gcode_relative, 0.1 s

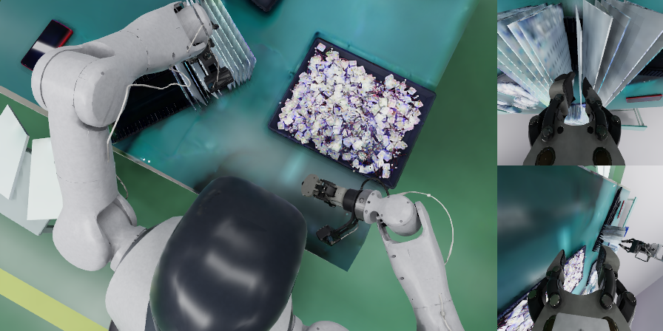R 320 -93 111, -10 80 -58, -7 58 81, 60. L 480 339 150, 17 10 -98, -85 52 -10, 12. Camera 133 -14 1195, 15 8 -99, 50 -87 0

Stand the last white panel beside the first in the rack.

T1 G91 G1 X0.0 Y0.0 Z0.0 A0.0 B0.0 C0.0 S60.1
T2 G91 G1 X-4.7 Y2.8 Z8.5 A0.0 B0.0 C0.0 S11.4
